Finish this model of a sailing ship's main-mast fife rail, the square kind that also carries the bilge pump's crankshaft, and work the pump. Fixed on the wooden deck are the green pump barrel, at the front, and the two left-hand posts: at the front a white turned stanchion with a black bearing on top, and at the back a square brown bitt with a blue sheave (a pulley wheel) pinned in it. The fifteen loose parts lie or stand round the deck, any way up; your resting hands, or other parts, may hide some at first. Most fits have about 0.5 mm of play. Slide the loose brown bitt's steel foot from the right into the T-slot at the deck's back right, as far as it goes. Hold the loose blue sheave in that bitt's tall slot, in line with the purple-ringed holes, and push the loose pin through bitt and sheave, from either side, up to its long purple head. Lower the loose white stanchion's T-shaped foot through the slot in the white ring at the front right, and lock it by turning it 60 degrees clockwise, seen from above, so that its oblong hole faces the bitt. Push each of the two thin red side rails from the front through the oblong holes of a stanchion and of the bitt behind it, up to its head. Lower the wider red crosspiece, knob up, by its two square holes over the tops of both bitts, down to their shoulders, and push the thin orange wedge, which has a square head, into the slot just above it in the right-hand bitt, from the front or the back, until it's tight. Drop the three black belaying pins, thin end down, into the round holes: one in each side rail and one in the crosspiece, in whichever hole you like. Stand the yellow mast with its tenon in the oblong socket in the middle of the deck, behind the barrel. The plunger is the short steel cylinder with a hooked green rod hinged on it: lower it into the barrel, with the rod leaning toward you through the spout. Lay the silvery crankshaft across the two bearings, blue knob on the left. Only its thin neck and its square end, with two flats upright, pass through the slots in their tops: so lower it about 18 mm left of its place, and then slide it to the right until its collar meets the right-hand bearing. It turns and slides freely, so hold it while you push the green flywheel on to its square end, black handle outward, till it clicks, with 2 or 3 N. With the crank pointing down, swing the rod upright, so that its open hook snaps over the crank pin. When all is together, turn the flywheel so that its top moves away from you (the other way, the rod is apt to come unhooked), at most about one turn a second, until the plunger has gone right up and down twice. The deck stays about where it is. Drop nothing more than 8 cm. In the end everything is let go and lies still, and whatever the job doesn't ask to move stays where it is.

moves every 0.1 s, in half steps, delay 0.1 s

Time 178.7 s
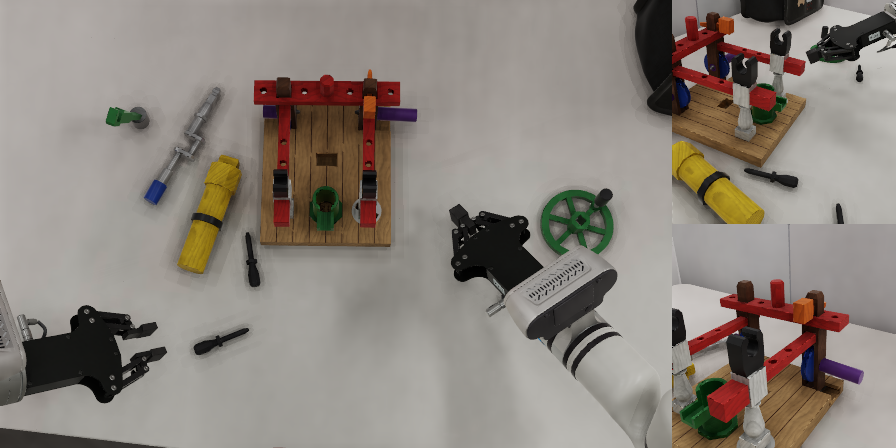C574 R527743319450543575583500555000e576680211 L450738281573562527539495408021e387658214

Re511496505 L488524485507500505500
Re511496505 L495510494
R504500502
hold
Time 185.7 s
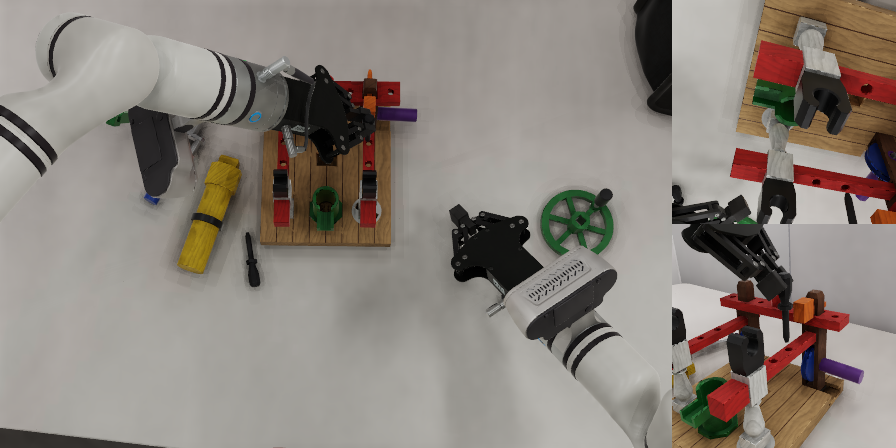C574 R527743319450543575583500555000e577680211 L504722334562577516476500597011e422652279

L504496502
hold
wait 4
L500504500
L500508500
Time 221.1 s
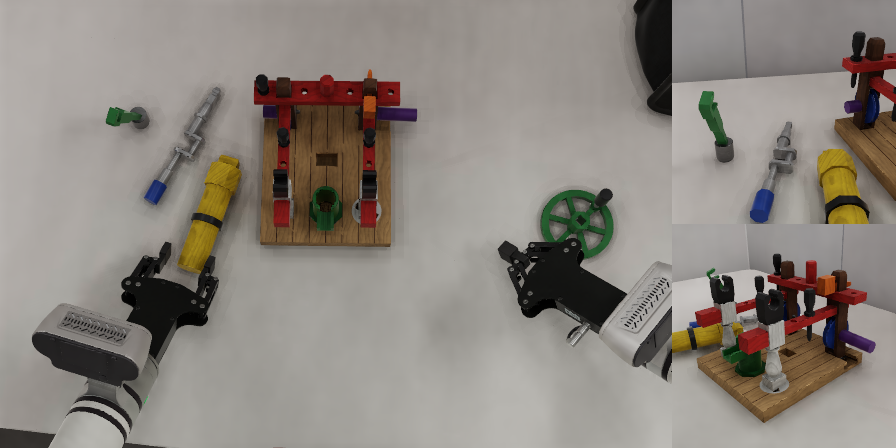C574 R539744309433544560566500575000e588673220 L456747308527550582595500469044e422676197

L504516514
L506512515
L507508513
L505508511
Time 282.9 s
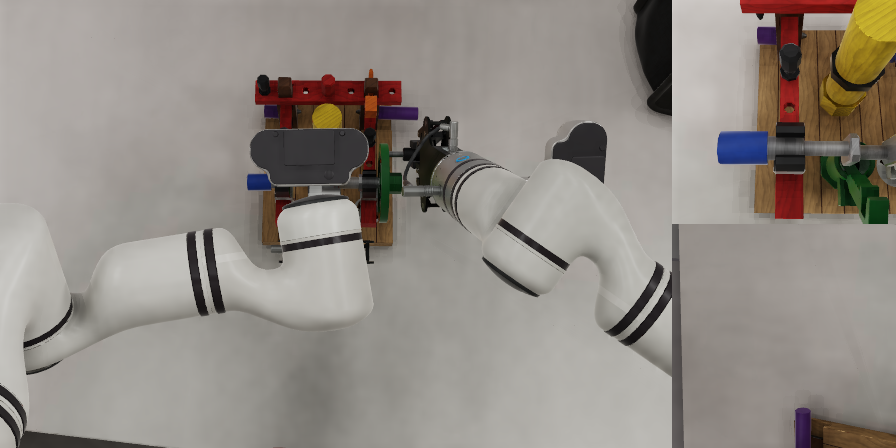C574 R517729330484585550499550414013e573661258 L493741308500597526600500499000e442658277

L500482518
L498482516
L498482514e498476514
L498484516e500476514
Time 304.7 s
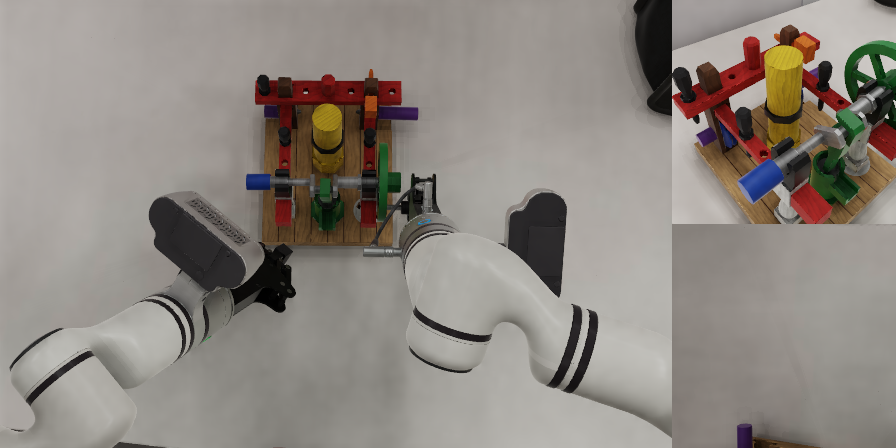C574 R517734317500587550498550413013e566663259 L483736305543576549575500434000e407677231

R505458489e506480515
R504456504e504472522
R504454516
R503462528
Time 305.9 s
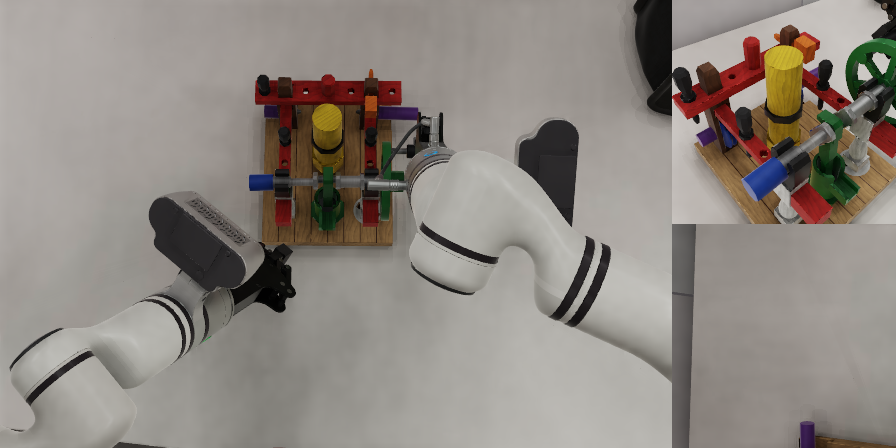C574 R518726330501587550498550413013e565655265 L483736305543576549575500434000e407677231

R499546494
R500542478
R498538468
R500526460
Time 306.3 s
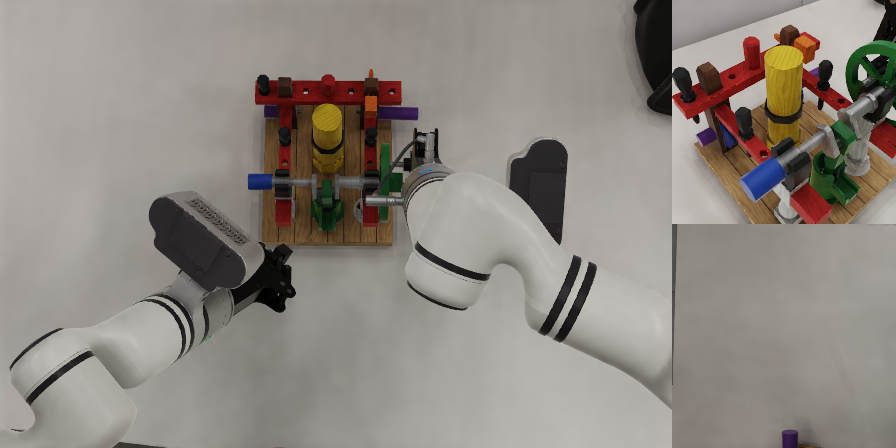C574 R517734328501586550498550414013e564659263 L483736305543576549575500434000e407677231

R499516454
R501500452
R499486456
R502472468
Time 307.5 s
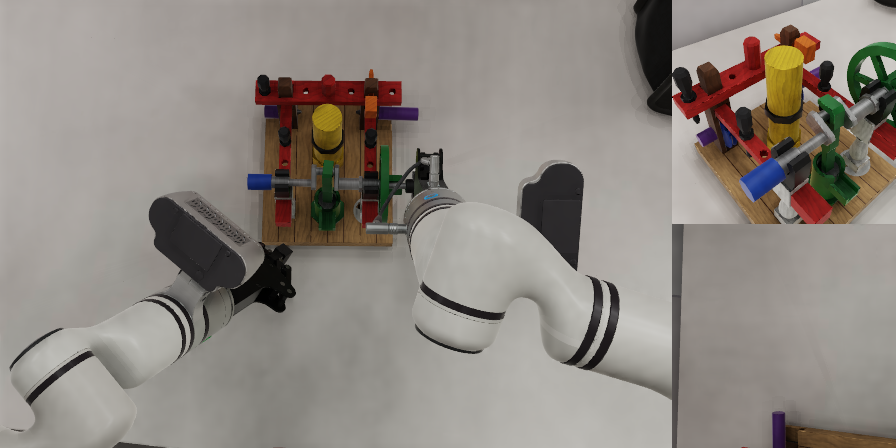C574 R517721320501587550498550413013e566657264 L483736305543576549575500434000e407677231

R501508546
R500522538
R499530530
R498520516
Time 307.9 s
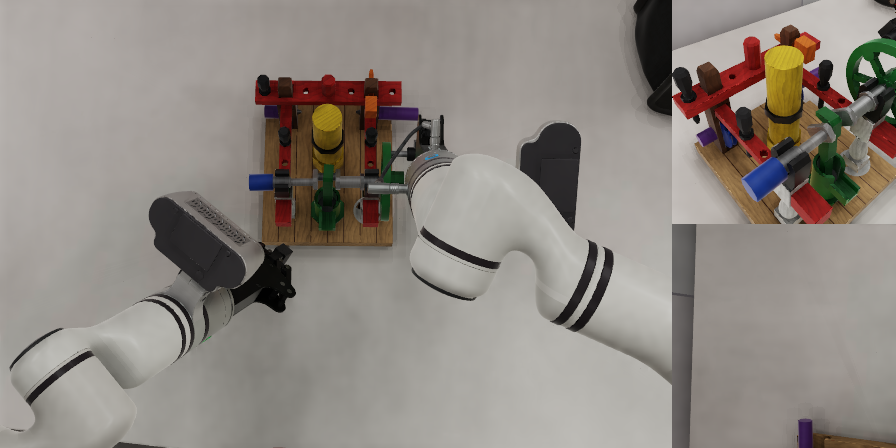C574 R518724329501587550498550413013e565655265 L483736305543576549575500434000e407677231

R499520506
R498526504
R500528502
R500520500
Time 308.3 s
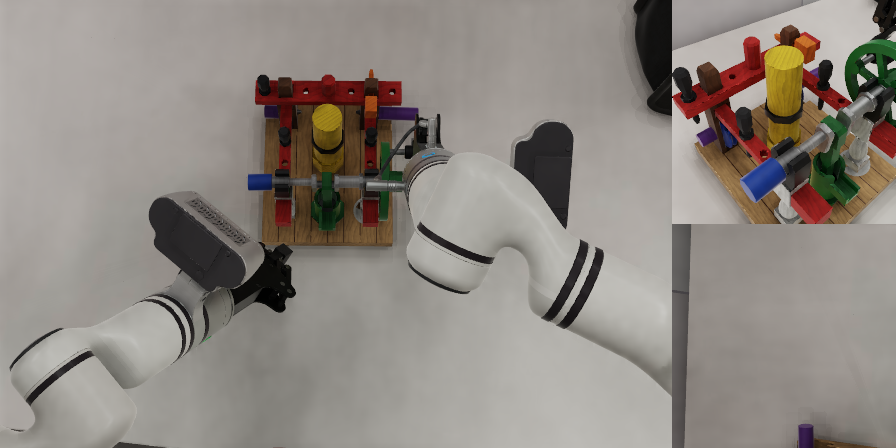C574 R517728330501587550498550413013e564657264 L483736305543576549575500434000e407677231

R500516496
R499514494
R499514492
R499512492e502496502
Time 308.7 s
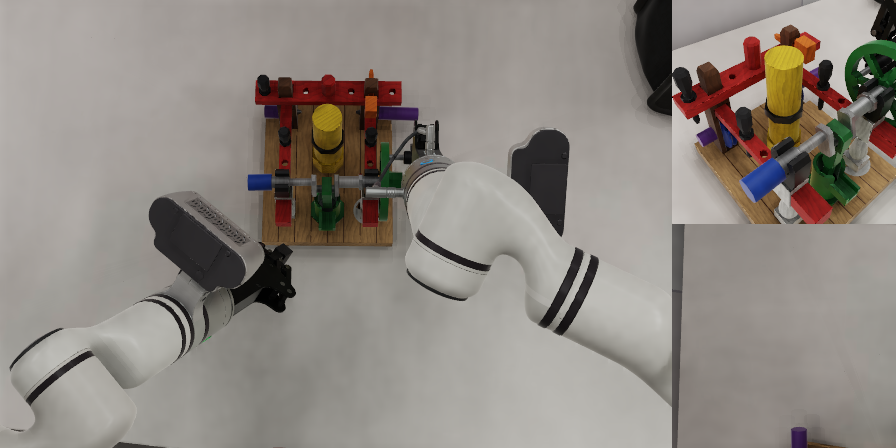C574 R517731330501587550498550413013e564658264 L483736305543576549575500434000e407677231

R499512492e504494504
R502508496
R501508494
R502508496
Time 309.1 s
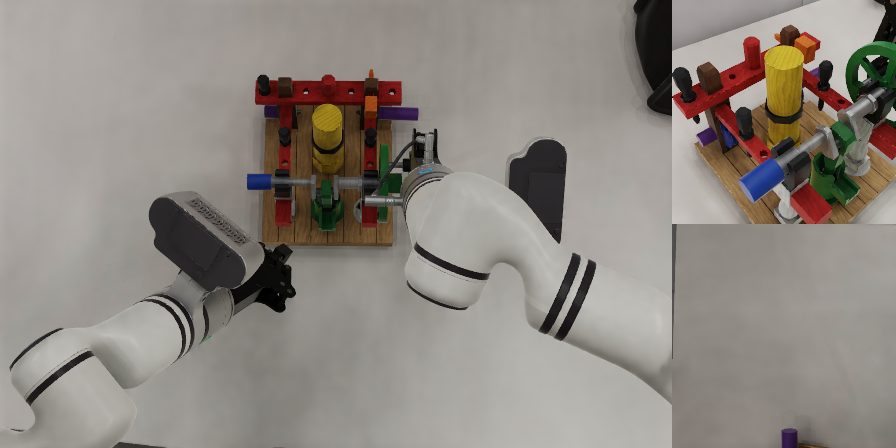C574 R517733328501587550498550413013e564658264 L483736305543576549575500434000e407677231

R500506498
R500504498
R500504498
R500504498
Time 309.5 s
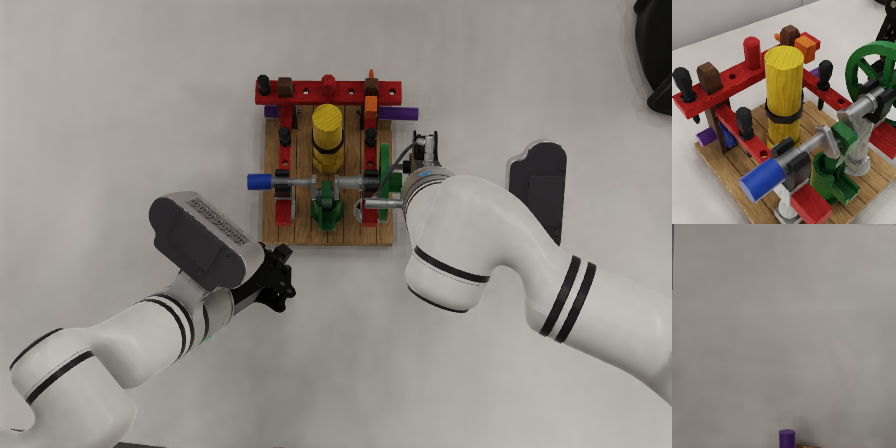C574 R517733328501587550498550413013e564658263 L483736305543576549575500434000e407677231

R500502498
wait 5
R500500498500500500515
R500500500500500500515
R500500500500500500511
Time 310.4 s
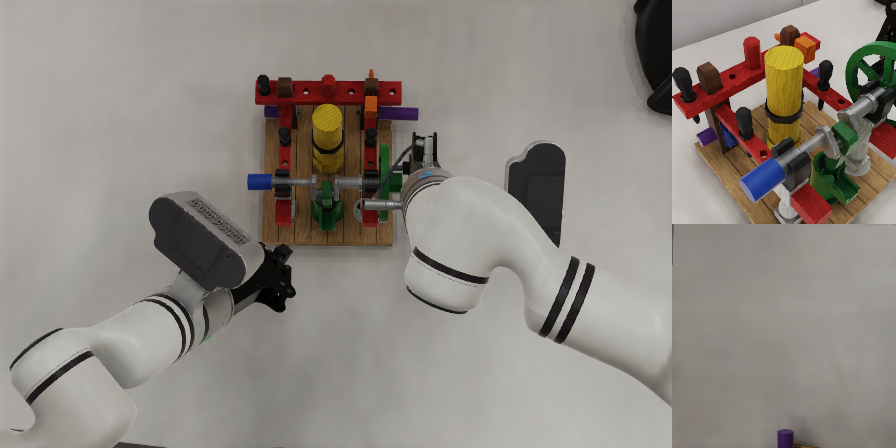C574 R517734328501587550498550413020e564658263 L483736305543576549575500434000e407677231

hold
hold
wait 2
R501486492
R500472484
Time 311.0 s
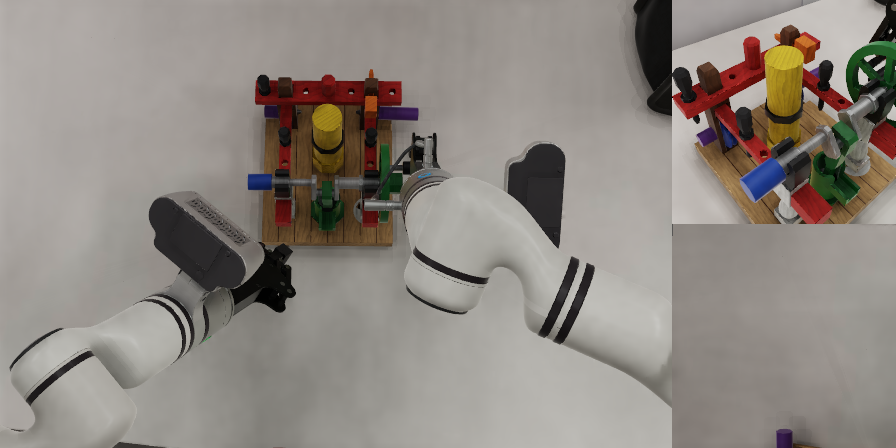C574 R517733327501587550498550413026e564658264 L483736305543576549575500434000e407677231

R504456477
R505444471
R503446473
R504452477
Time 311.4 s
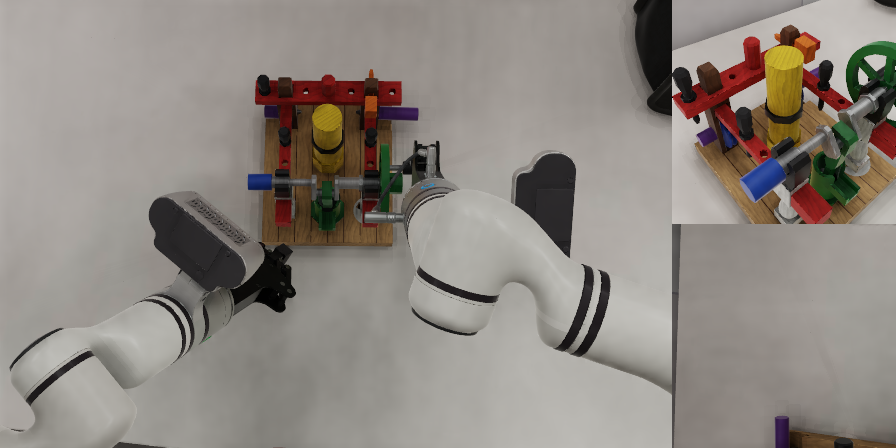C574 R517724322500587550498550413026e566656264 L483736305543576549575500434000e407677231

R503474490
R502490500
hold
hold
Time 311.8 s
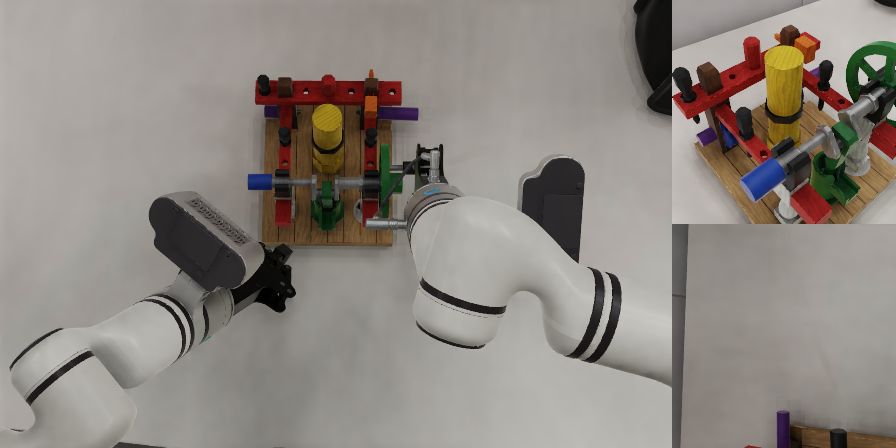C574 R517720320501587550498550413026e567655265 L483736305543576549575500434000e407676231

L493476491500500502540
L484452482500500502540
L480446482500500500531
L478454480498498500511
L487476487
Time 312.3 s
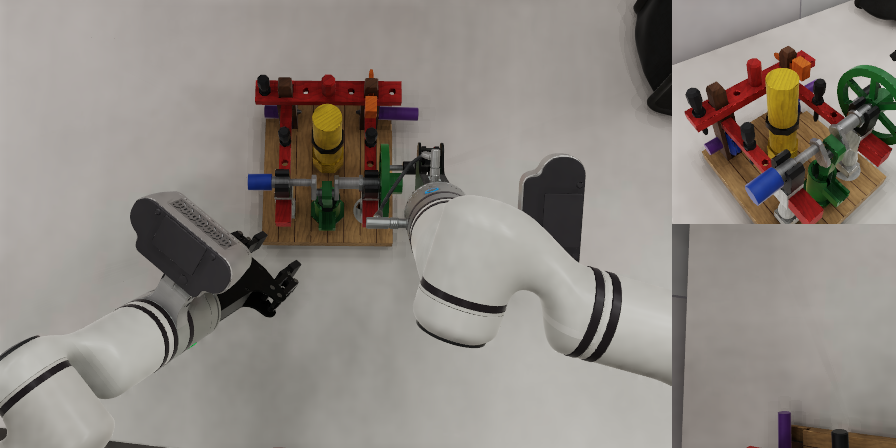C574 R517720320501587550498550413026e567654265 L480726302543576549575500434039e404675230

L493496495
L496502498
hold
hold
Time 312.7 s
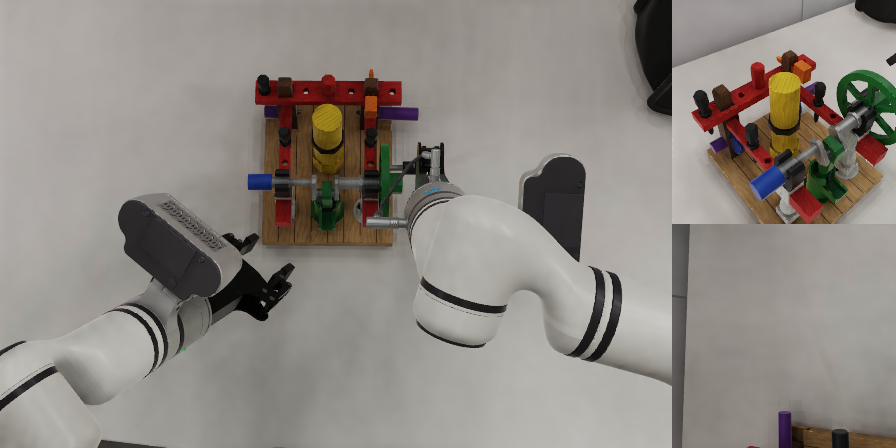C574 R517720320501587550498550413026e567654265 L479725301542576549575500434040e403674230

hold
hold
hold
hold
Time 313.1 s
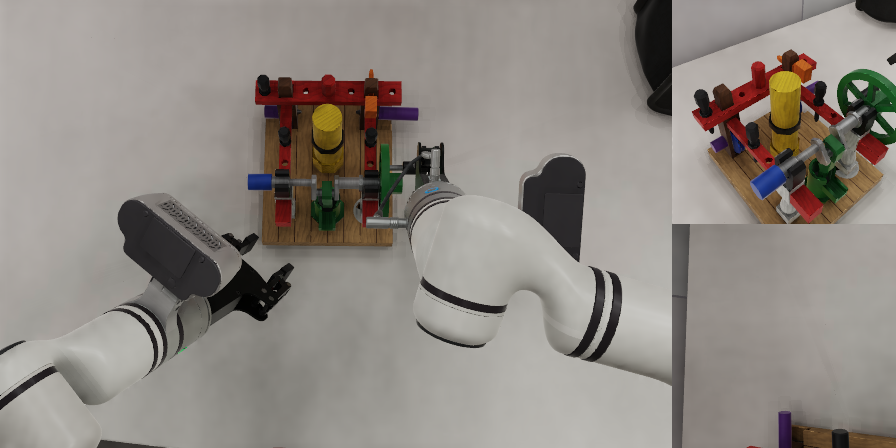C574 R517720320501587550498550413026e567654265 L479725301542576549575500434040e403674230

hold
hold
hold
hold
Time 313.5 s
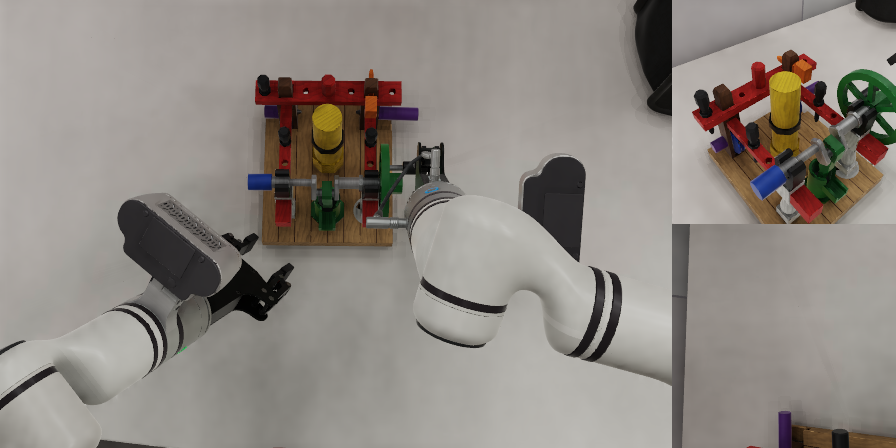C574 R517720320501587550498550413026e567654265 L479725301542576549575500434040e403674230

hold
hold
hold
hold
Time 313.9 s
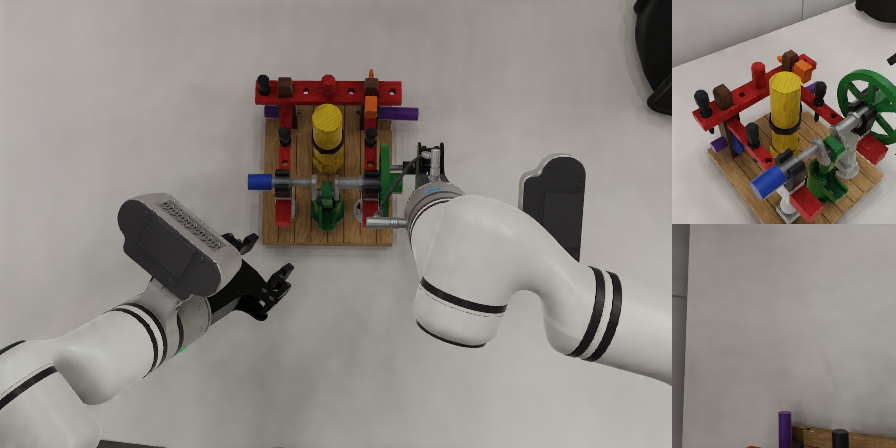C574 R517720320501587550498550413026e567654265 L479725301542576549575500434040e403674230

done
